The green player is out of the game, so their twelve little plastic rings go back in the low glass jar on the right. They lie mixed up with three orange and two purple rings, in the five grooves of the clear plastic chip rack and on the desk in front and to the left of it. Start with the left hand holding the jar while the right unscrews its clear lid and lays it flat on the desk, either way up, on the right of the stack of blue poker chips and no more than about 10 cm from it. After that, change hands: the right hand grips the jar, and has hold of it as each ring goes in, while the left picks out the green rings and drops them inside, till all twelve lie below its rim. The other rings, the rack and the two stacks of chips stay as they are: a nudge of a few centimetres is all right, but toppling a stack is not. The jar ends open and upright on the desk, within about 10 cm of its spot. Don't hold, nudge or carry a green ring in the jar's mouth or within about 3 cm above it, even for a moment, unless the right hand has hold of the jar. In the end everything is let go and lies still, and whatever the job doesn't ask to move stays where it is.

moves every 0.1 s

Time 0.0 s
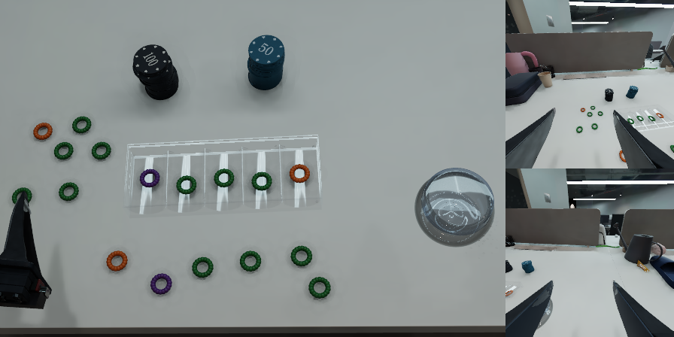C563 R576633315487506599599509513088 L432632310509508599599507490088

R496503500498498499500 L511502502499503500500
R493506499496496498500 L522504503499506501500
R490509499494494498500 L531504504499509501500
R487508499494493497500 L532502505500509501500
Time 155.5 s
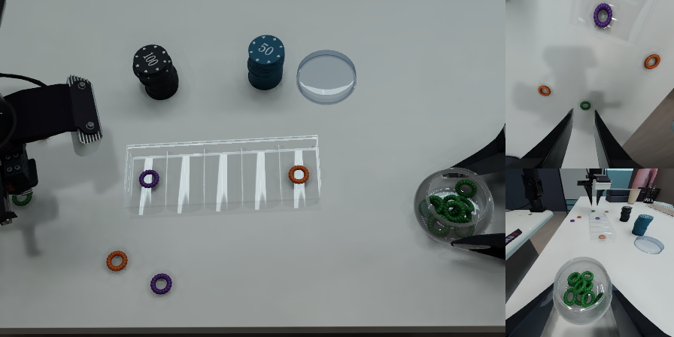C563 R539668324409541495499511599074 L430658332498600502522502403032

L492509495497502500500
L492510494
L492509495
L494508495
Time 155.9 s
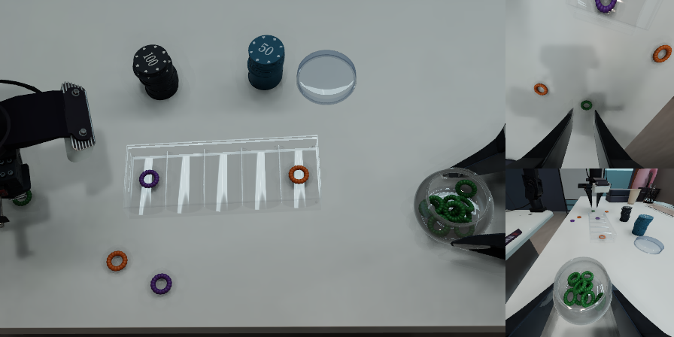C563 R539668324409541495499511599074 L428660332497600501521502402032

L495508495
L495508494
L496506495
L498504495
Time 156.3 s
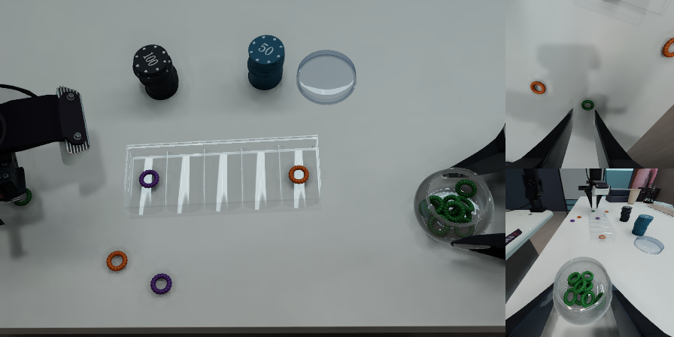C563 R539668324409541495499511599074 L426662332497600501521502402032

L499503494
L500502494
L500503494
L500502495
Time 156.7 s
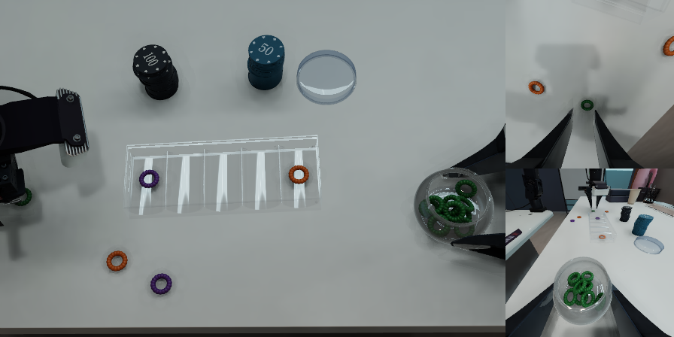C563 R539668324409541495499511599074 L426662331497600501521501402032

L500501496
L501500497
hold
hold
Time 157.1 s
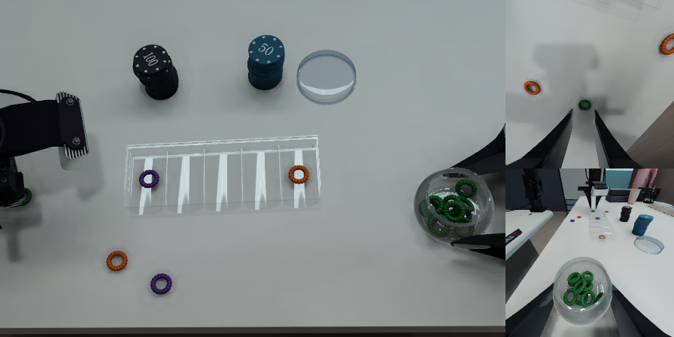C563 R539668324409541495499511599074 L426663331498600499520500402032

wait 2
L501503500
L501506500
L501508500
L502509502
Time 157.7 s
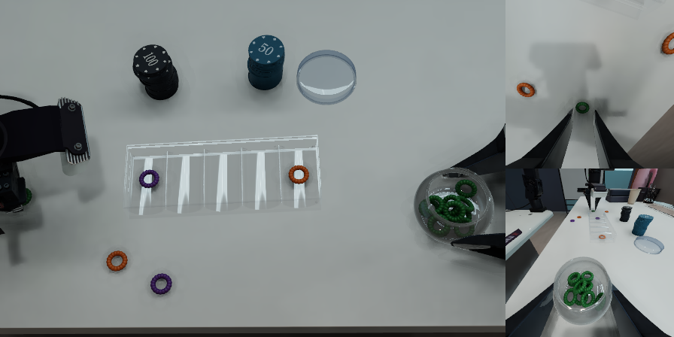C563 R539668324409541495499511599074 L426664330498600499520499402032

L502507502
L501505502
L501505502
L500504501
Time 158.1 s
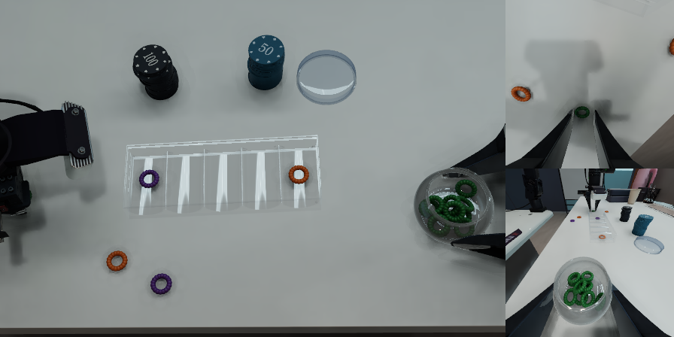C563 R539668324409541495499511599074 L426667330498600499520499402032

L500502501
L500501501501499500469
L500500501501499500469
L500500500500499500481
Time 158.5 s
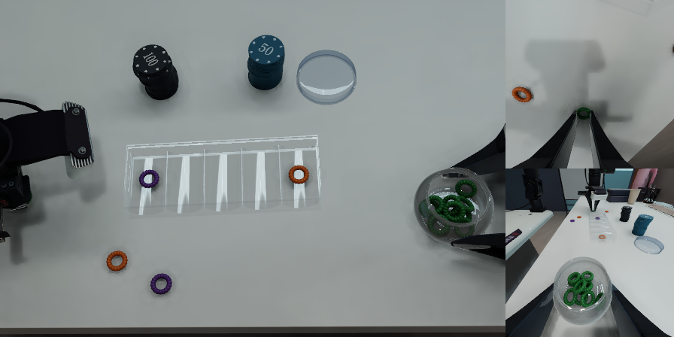C563 R539668324409541495499511599074 L426667330498600500520500402020

L500501500500499500481
L500500500500499500481
hold
hold
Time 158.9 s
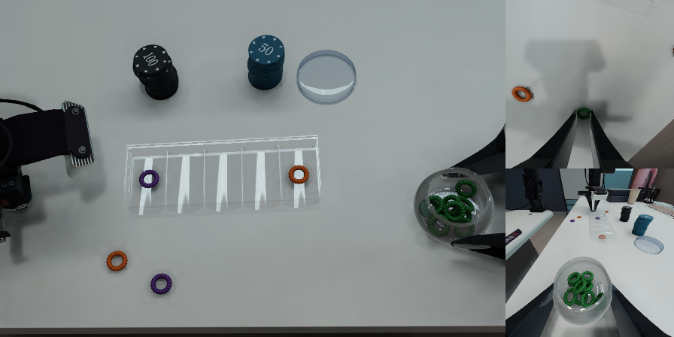C563 R539668324409541495499511599074 L426667330498600500521500402020

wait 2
L503489500
L506478499
L516471499
L523470500
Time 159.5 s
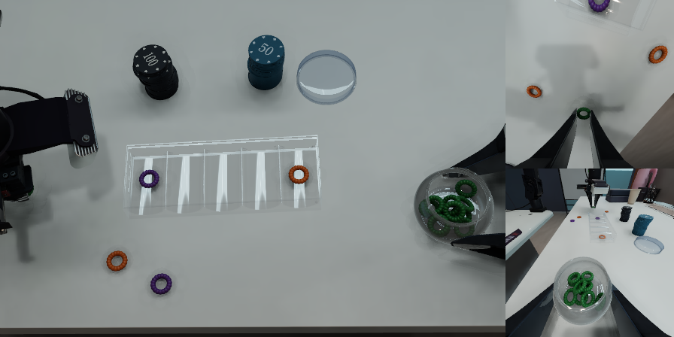C563 R539668324409541495499511599074 L429661330498600499521500402020

L531479498501500498490
L534487497501500496490
L538492497502500494490
L539493499503500492490
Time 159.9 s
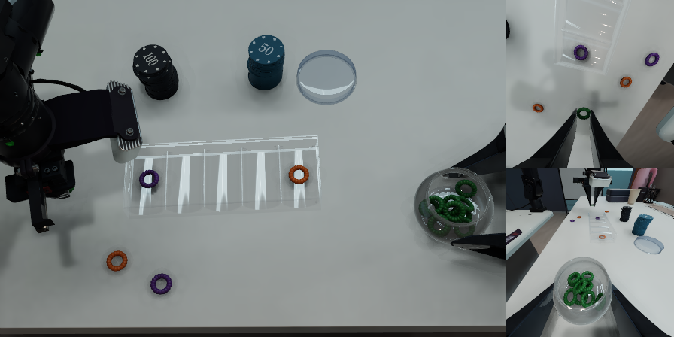C563 R539668324409541495499511599074 L443656328503600499520499402020

L539493500504499490490
L539494500504499490490
L540494500503500489490
L541494500504500488490
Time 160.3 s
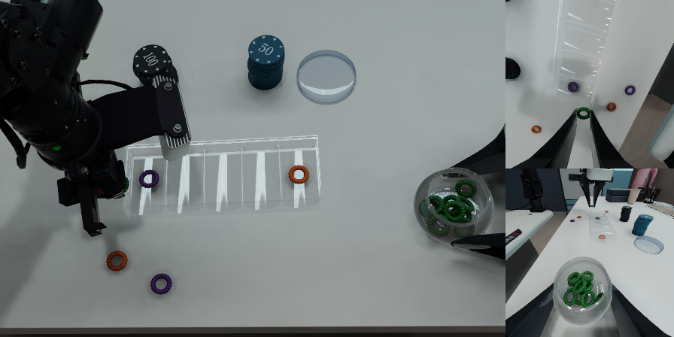C563 R539668324409541495499511599074 L457655327515599502519499402020

L540494500504500488490
L541494500504500488490
L541493501504500487490
L542493501504500486490
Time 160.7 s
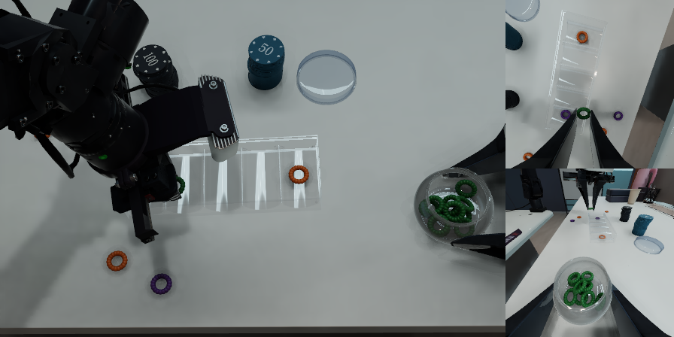C563 R539668324409541495499511599074 L471654325529596505519499402020

L542492501505500486490
L542492501505500486490
L542492501505500487490
L542492502504500487490
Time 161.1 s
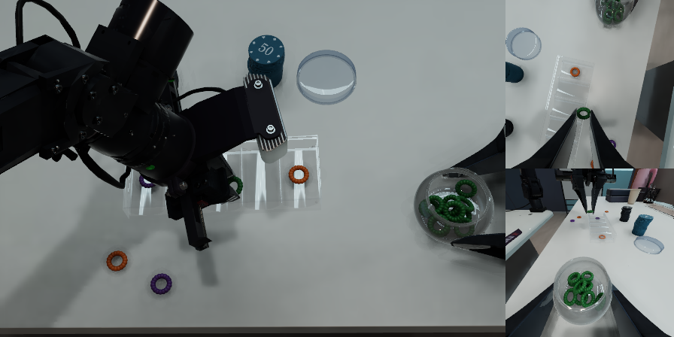C563 R539668324409541495499511599074 L483653324541591508518500402020

L543492501504500487490
L543493501504500487490
L542493501504500488490
L542493501504500488490
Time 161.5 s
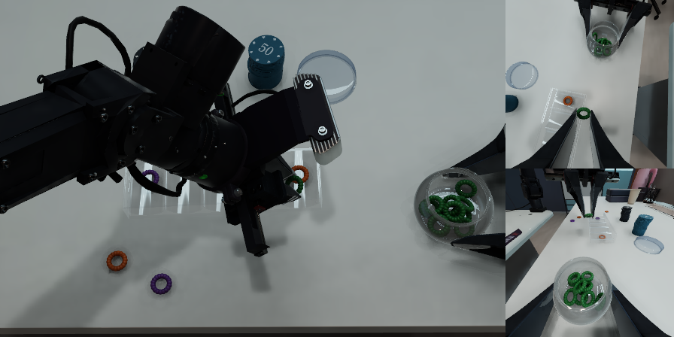C563 R539668324409541495499511599074 L499652322555583511518501402020

L543493501503500489490
L543493501503500489490
L543491501503500492490
L543489502503500493490
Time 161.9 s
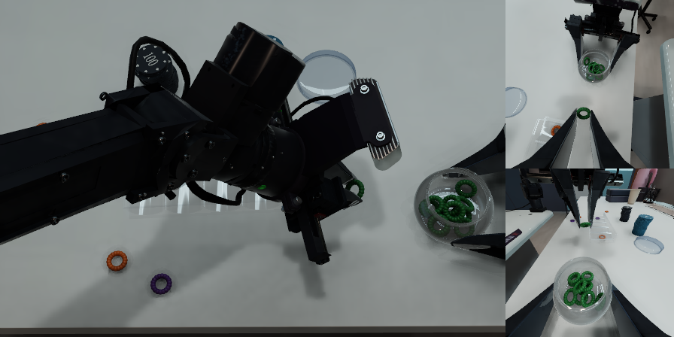C563 R539668324409541495499511599074 L513652321562578510517500401020

L543489503503499496490
L541492503503499498490
L538494503503499499490
L532497503
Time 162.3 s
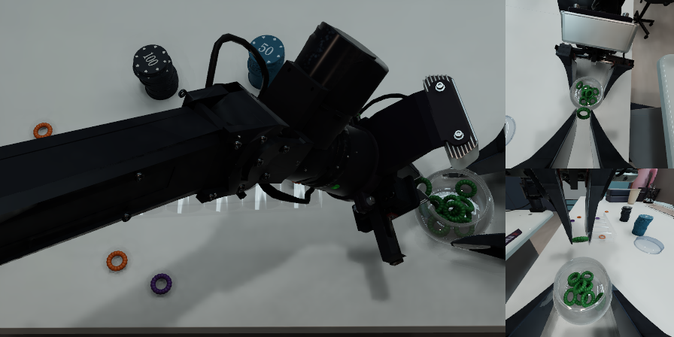C563 R539668324409541495499511599074 L528651320564576511516501401020

L525499503
L518502504
L513504504
L511504505502498498490
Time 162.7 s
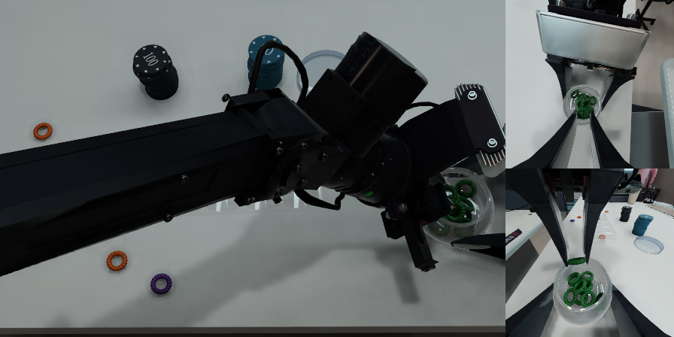C563 R539668324409541495499511599074 L533654319563577510516500401020

L511502506503498498490
L511500505503499498490
L510500505503499498490
L510500505503499498490
